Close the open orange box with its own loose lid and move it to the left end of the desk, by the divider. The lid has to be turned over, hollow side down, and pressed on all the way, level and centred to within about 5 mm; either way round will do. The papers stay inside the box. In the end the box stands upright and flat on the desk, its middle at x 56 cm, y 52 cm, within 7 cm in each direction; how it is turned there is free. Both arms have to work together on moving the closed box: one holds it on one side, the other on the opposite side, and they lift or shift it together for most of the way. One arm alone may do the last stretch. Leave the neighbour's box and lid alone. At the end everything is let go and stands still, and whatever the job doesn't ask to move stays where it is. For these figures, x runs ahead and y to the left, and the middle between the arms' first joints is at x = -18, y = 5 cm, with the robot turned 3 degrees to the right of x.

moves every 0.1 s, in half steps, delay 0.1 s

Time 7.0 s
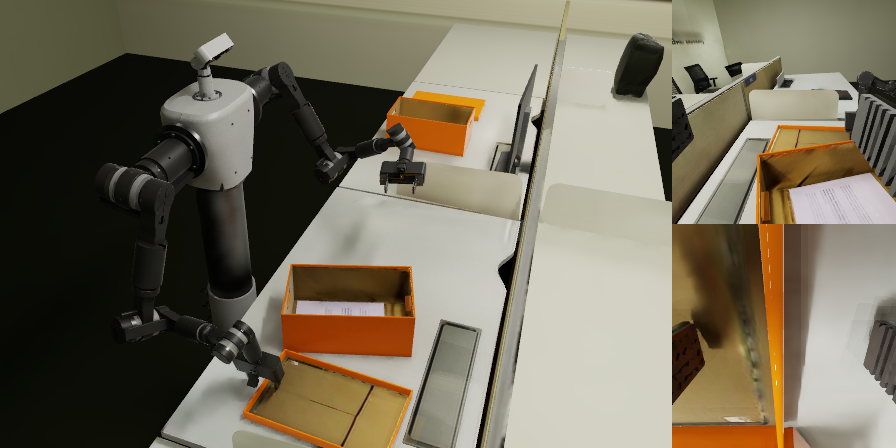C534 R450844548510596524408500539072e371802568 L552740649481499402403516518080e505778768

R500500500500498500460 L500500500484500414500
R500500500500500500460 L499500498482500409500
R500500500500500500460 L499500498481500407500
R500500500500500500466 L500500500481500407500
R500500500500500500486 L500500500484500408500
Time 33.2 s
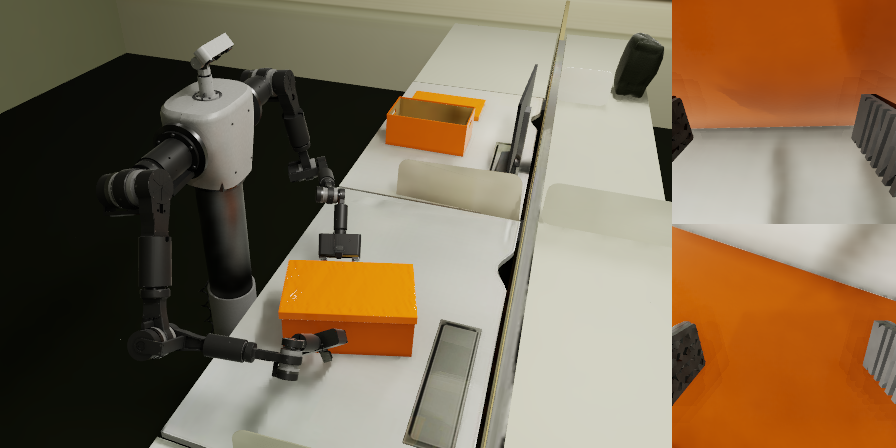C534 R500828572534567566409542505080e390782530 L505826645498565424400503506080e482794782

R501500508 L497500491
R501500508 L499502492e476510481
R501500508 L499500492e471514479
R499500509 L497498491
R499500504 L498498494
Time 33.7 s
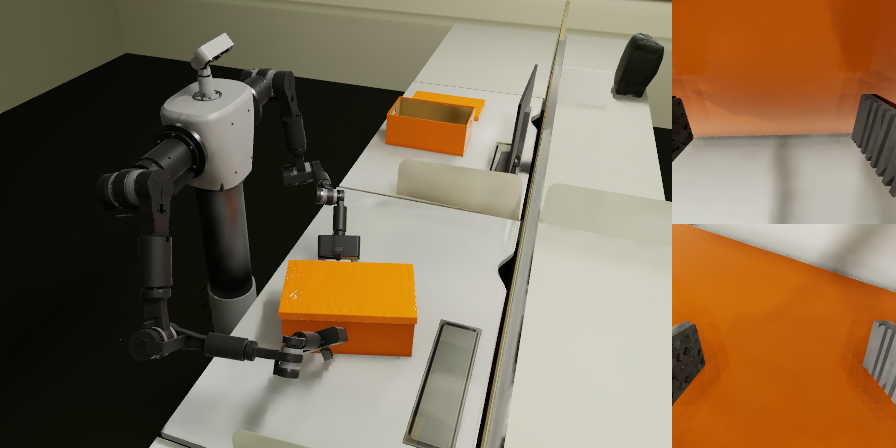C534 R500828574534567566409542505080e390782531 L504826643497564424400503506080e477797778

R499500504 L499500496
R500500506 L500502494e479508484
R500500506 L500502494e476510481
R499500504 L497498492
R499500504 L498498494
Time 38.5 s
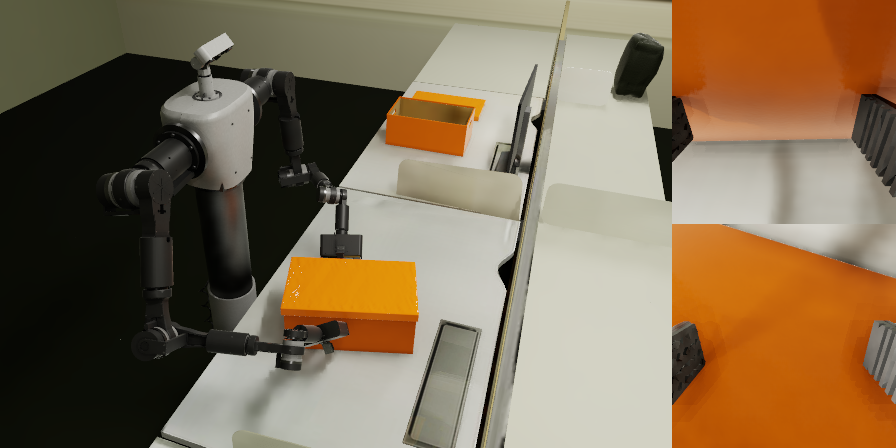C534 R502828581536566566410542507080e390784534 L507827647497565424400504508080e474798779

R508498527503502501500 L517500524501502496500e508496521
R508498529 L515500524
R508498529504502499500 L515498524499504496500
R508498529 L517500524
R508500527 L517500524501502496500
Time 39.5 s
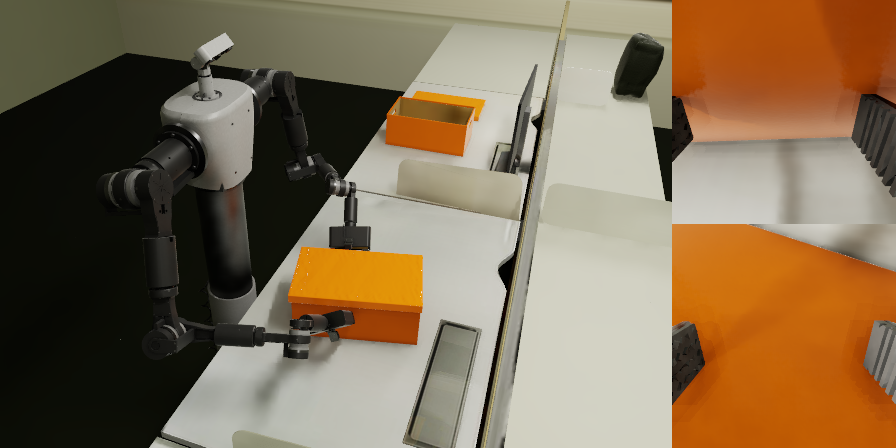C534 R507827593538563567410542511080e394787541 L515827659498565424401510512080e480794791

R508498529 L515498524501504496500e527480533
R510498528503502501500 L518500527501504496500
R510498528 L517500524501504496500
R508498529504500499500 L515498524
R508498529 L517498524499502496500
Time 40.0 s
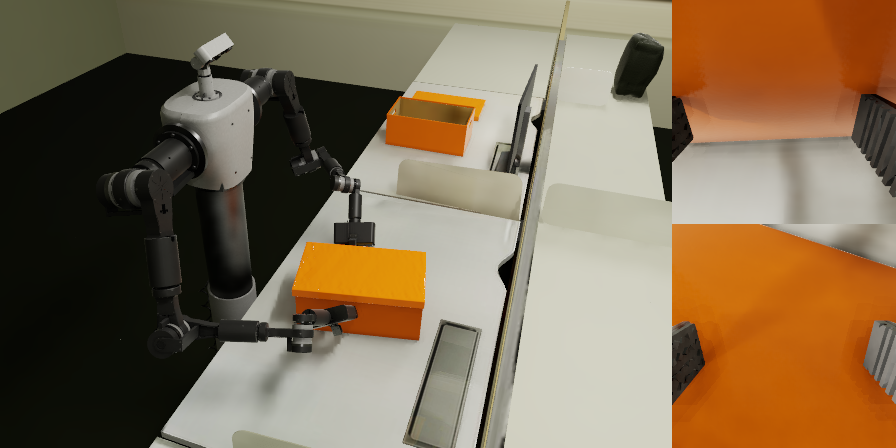C534 R509827600539562568410542513080e395789545 L519826665497565424402513515080e485790798

R508498529504502501500 L517498524499502496500
R508498527 L515498524501504496500e524478530
R508498529 L515498524e526476531
R508498529502502499500 L518498525501504496500
R508498529 L518498525498504494500
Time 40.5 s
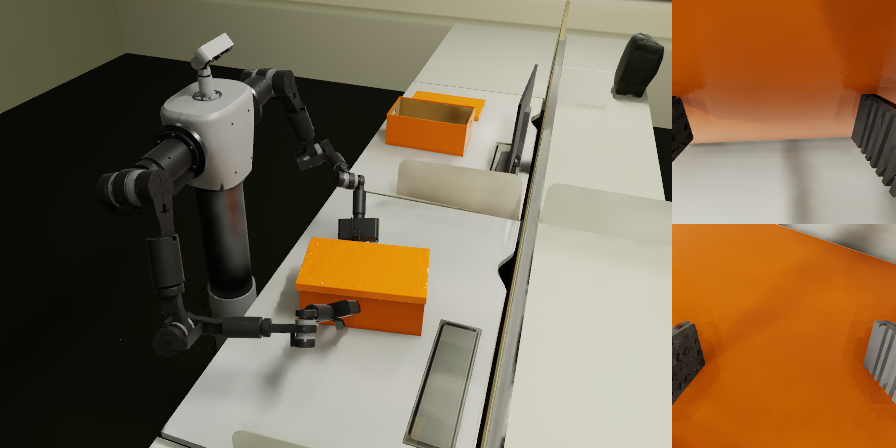C534 R512827606541561568411542515080e397790548 L523826671497565424403515517080e488786805

R510498528504502499500 L517498524
R510498528 L517500524501502496500
R508500529 L517500524
R508498529504502501500 L515498524499504496500e523472528
R508498529 L515498524e524470530
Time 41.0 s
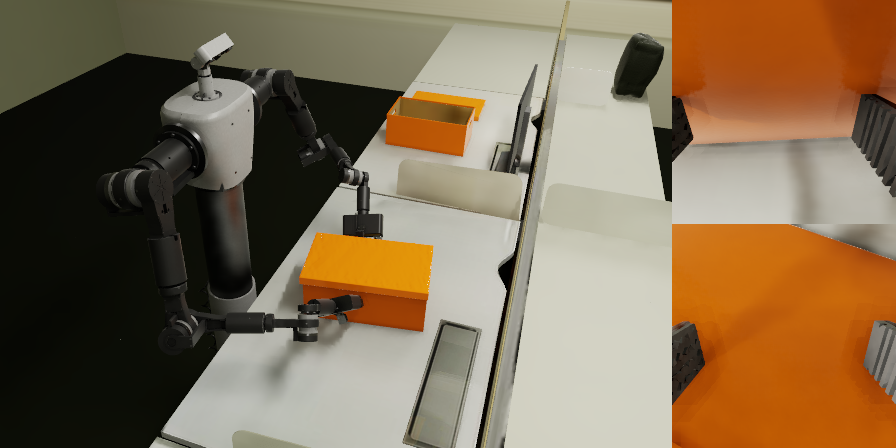C534 R514827612542559569411543518080e398791553 L527826677497564423404519519080e491782811

R508498529 L518500525501504496500
R509498531502502499500 L517500524
R509498531 L518498525501502496500
R508498529504500499500 L517498524500504494500
R508498529 L516498522
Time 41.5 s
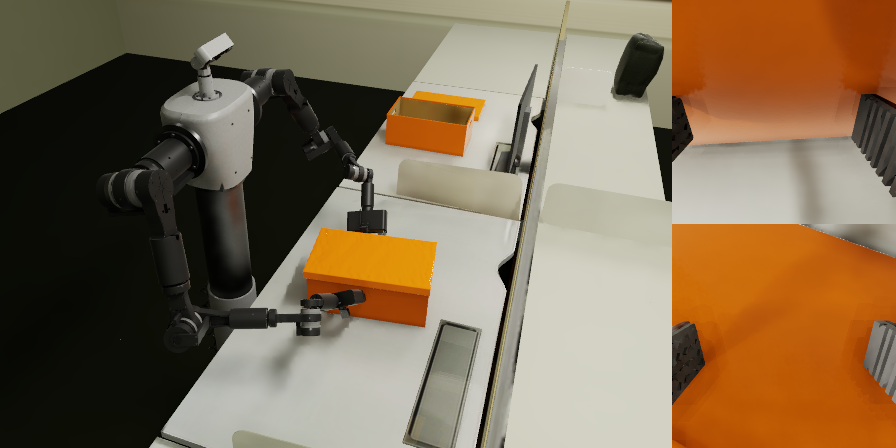C534 R517826620543557570412542520080e400792558 L531826684497564423405522522080e495776817

R508498529504502501500 L517498524499502496500e520472525
R508498529 L517498524499504496500e520468525
R508498529 L518498525501504496500
R508498529504502499500 L517498524
R509498531 L517498524499504496500
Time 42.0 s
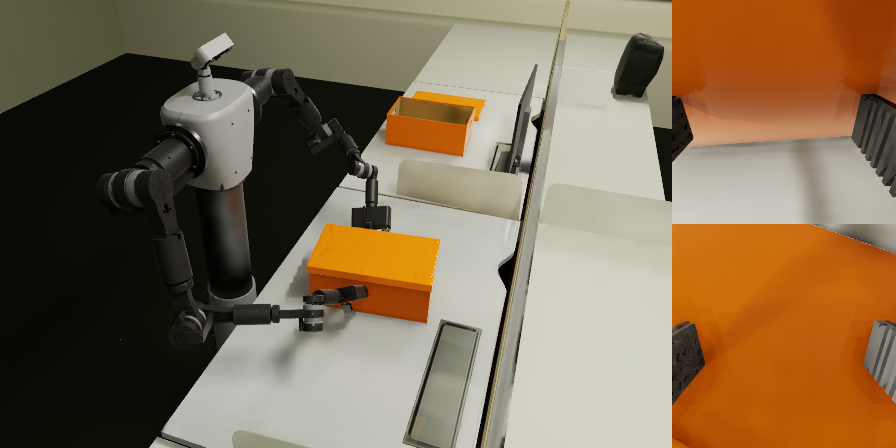C534 R519826626545555570412542522080e402793562 L535826689497564423406524523080e498771822

R509498531 L517498524
R510496528502502499500 L517498524
R510498528 L516498522499504498500e516474515
R509498531504500499500 L518498521e518472515
R511496530 L522498524
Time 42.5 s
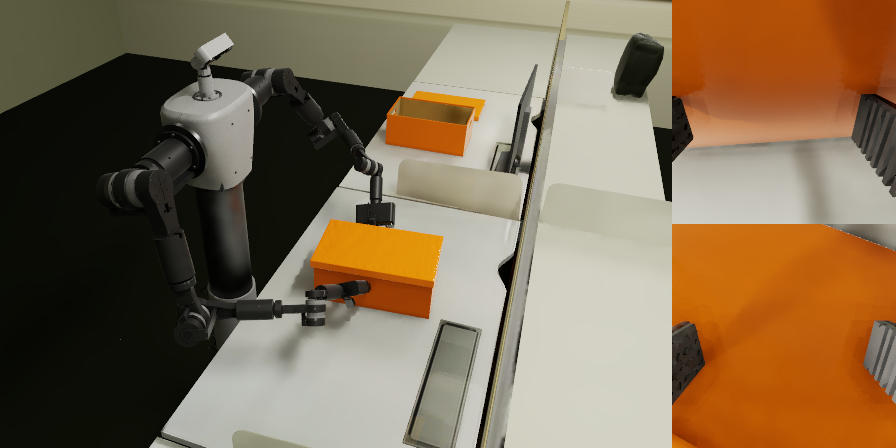C534 R522826632546554570413543525080e403794566 L539826695496563423407525526080e500766826

R510498528504502499500 L518496521501504497500
R510498528 L518496521
R512498528 L520496520
R512496528501502502500 L518498521500502500500
R511496526 L518498521500504500500
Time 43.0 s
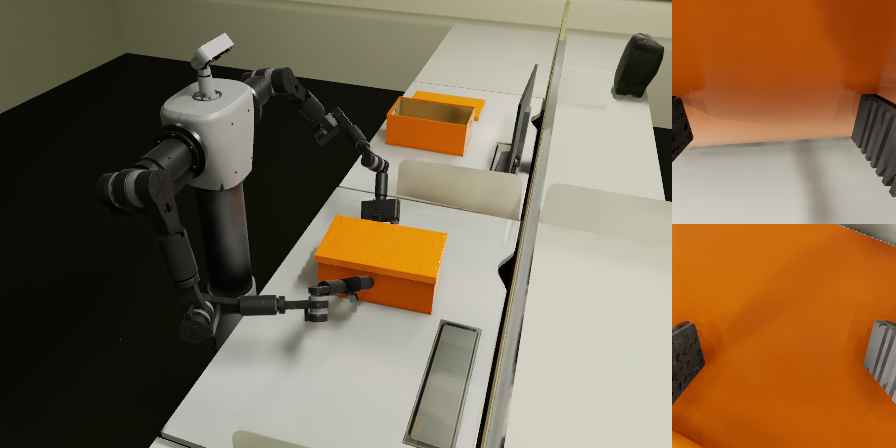C534 R525826638547553570413542527080e406794571 L543825701494564423407525528080e502762828

R512498528 L521496518
R514498527502502499500 L521496518499502498500
R514496527 L521498518
R513496525500502500500 L521498518499504498500
R515496524 L521498518
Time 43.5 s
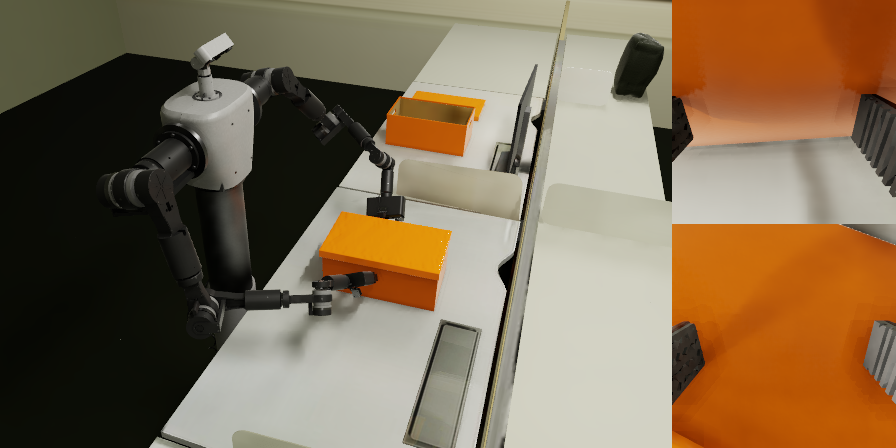C534 R528826644549553570414542529080e408793576 L548825707492564423408526531080e503760829

R515496524502502499500 L523496517
R516496526 L523496515500502500500
R515496524499502498500 L523498515
R515496524 L523496515500502500500
R515496524500502500500 L523496515
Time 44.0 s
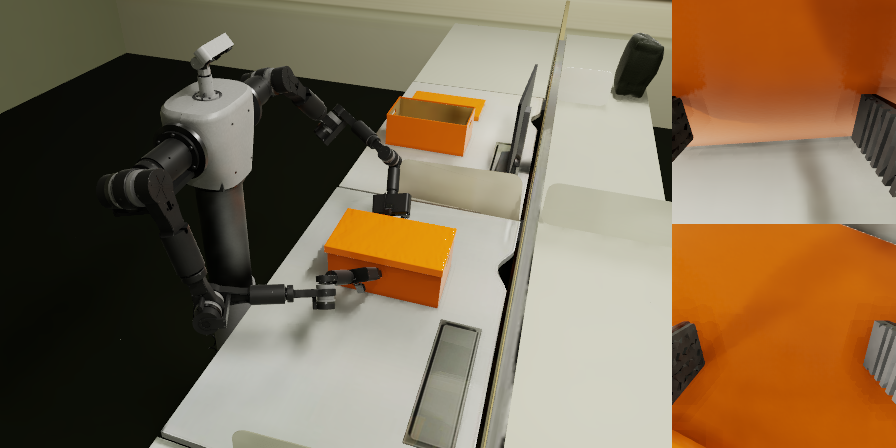C534 R532826649551552568415542531080e412793580 L554825711491564424409525532080e504759829

R517496524 L524498515499502498500
R517496524 L523498515501504497500
R519496523500502500500 L524496515
R519496523 L526496514
R517494524501502497500 L524496513502502499500
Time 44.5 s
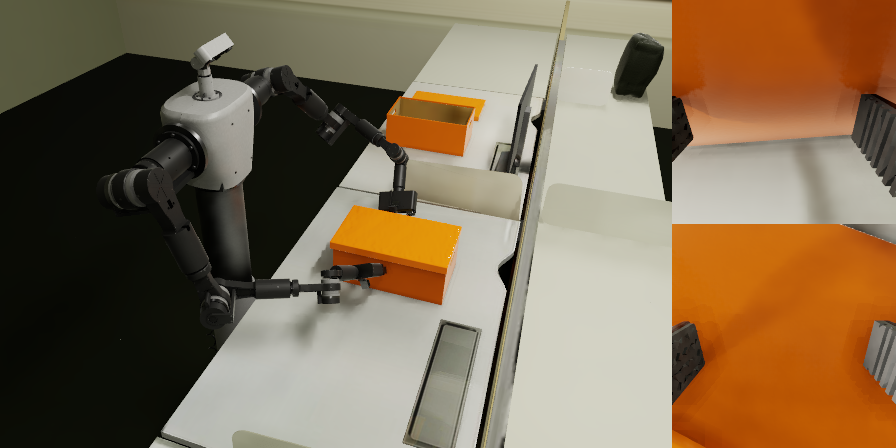C534 R537826654552553567415542533080e415791585 L560825716490565424410526534080e506758827

R516494522 L524498513
R516498522 L526496512
R519496523500502500500 L524496515499502498500
R519494523 L524498515
R518494521 L524498513502502499500
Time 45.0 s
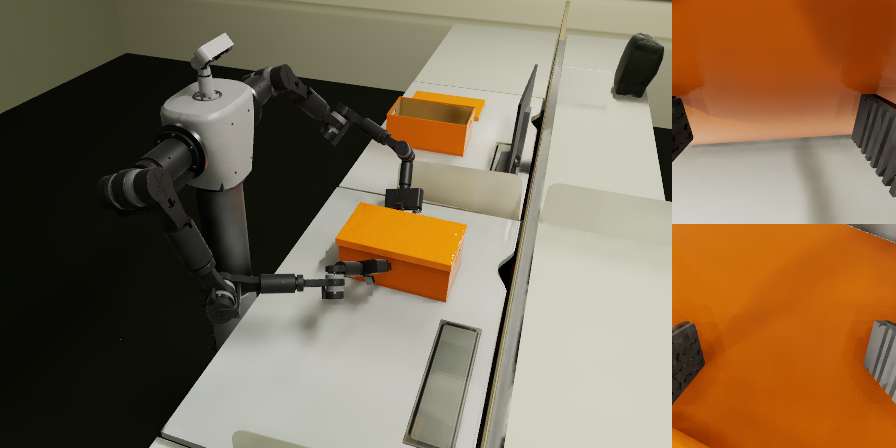C534 R541826659553552566416542534080e419789589 L566825720489565425411526536080e508757825

R518496521500502500500 L524496513
R518496521 L526496512
R519496523 L524498513502502499500
R518494521499502498500e520486503 L524498513
R518494521e519486499 L526496512
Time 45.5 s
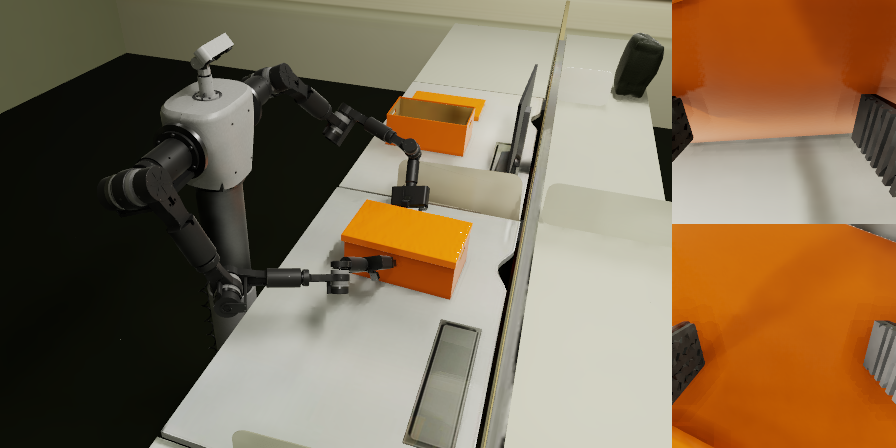C534 R546826664555553565417542536080e423786593 L572824724488567427411526538080e511755823

R518498521 L524496513499502498500
R519496523500502500500 L524496513
R518494521 L524498513502502499500
R518496521 L524498513
R519494523501502497500 L526496512499502498500
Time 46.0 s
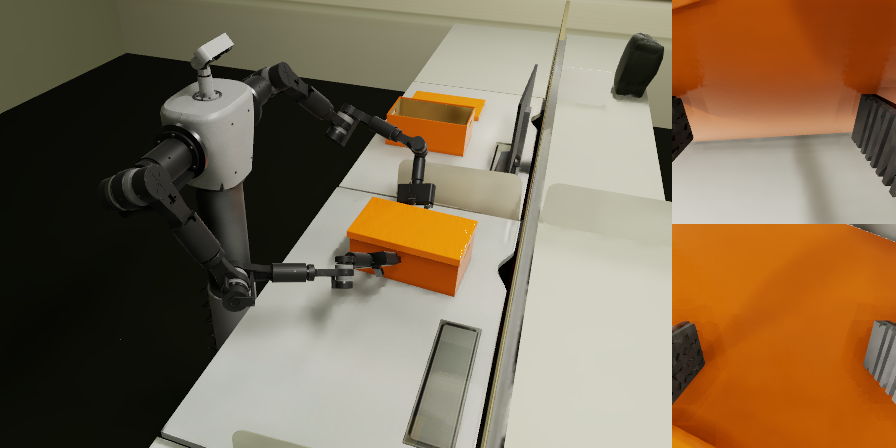C534 R551825669556553564417542538080e428782595 L579824729487568428412526540080e514754819

R519494523e522482501 L526496512499502498500
R518496521500502500500e525480497 L524496513502502499500
R519496518 L524496513
R518494521 L526496512
R519494523500502500500 L526496512502502499500
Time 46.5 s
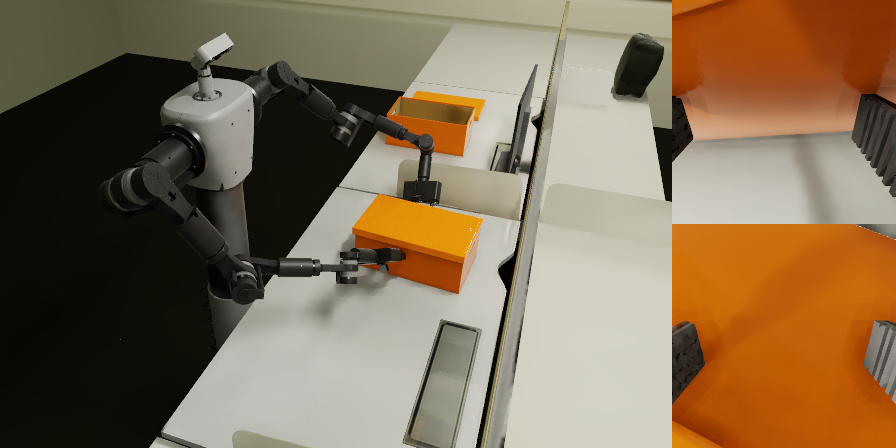C534 R555825673557553563418542539080e433778598 L584824733486569428413526542080e517752816

R518496521 L523496511
R519494523e524478506 L525496510499502498500
R519496523500502500500e525476506 L525496510
R520494520 L525496510500502500500
R518494521499502498500 L523496511
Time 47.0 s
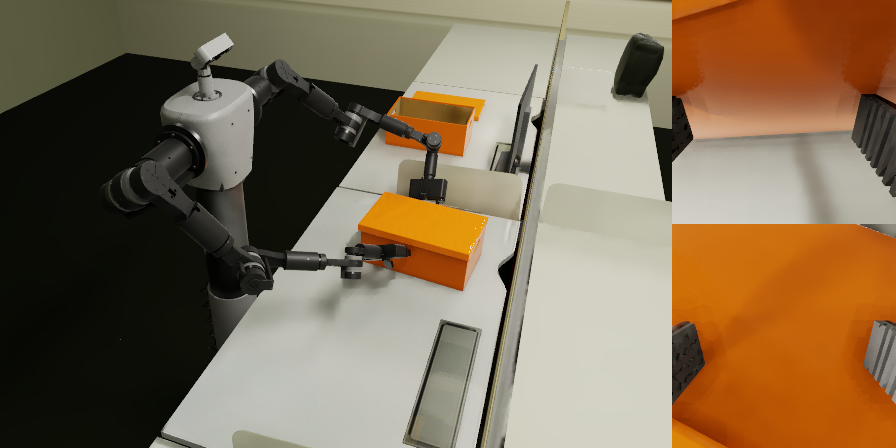C534 R560825678558553562419542541080e438773601 L590824737485569429414526544080e521749810

R516494522 L524496508500502500500
R516496522502502499500 L523498511
R512496517 L518496504
R507496512e515484499 L513496502500502500500
R500496500e507494485 L508496505
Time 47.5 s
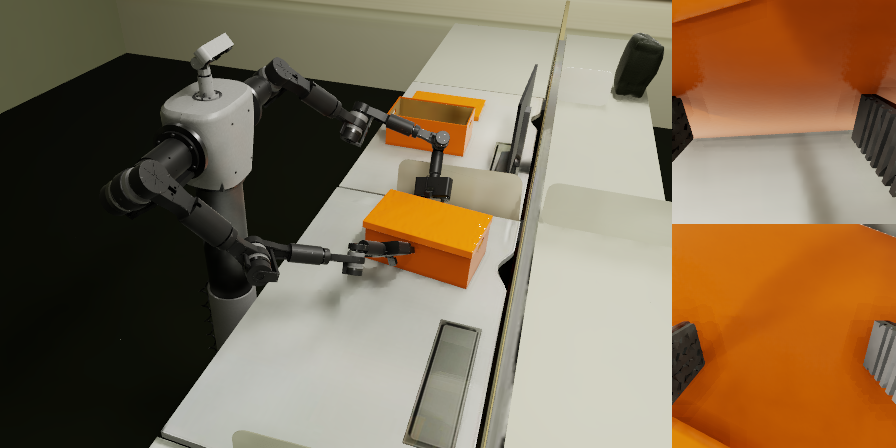C534 R564825682560552561420542543080e441769605 L595824740484570430415526545080e526745803

R495498487 L509494507
R494490483 L509490514
R491484482 L511480513
R493490488 L507486508
R496488489 L506484506
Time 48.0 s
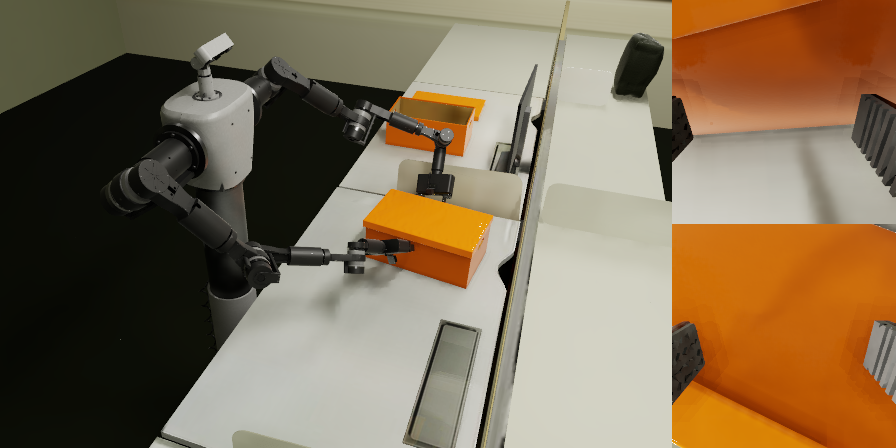C534 R563821679560551561420542543080e441770599 L596821742483569430415526546080e528742801

R496480489e503500467 L505478509
R495476487e503500463 L509472512
R494476483 L507474512
R496480489 L505478509
R500492494 L504490505
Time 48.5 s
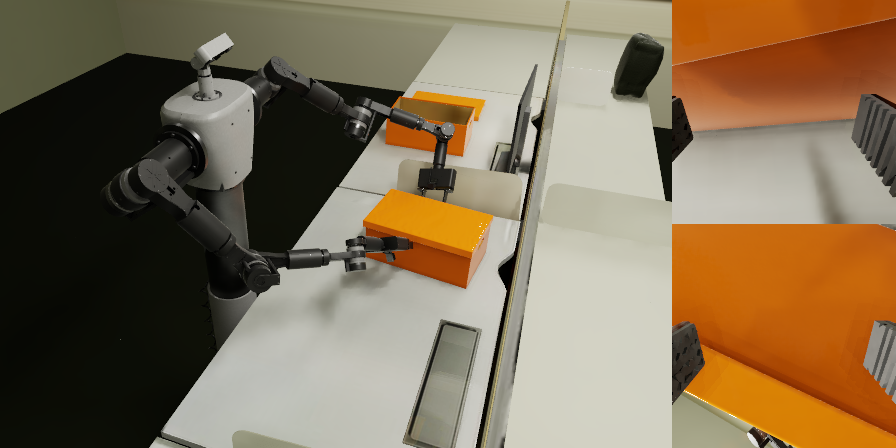C534 R561816677560552561420542543080e441771594 L598816745483569430415526546080e528740803

hold
hold
hold
hold
R497498486e496504489
R494496453500502500500e486516461
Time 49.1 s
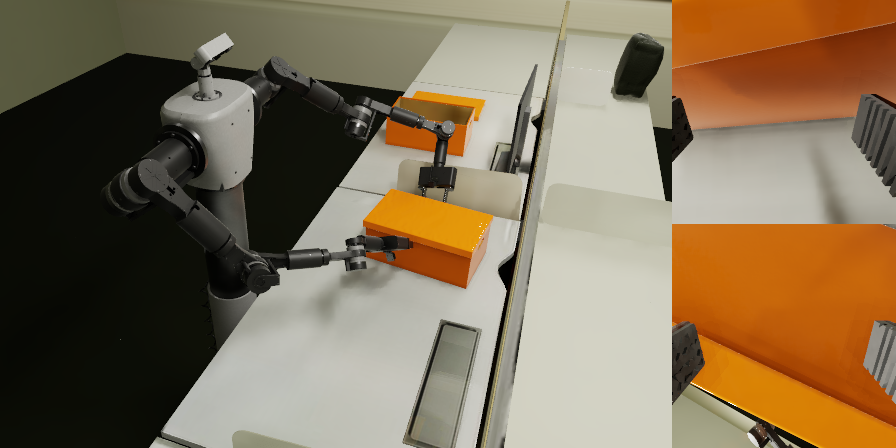C534 R561815676560552561420542542080e439773589 L598815745484569430415526546080e528740803

R484494410502504499500e470528428
R467494380e453538400
R450494367e439536386
R435494373e434530383
R429494392496500501500e433522392
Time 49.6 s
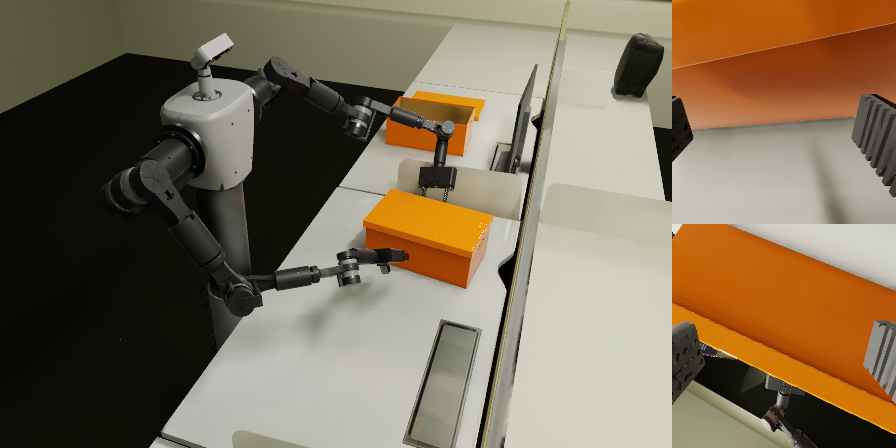C534 R549811647561551561421542544080e429779569 L598815745484569430415526546080e529739803

R434496418e443512414
R456498448497498499500e463506445
R481504477e483502476
R495502493
hold
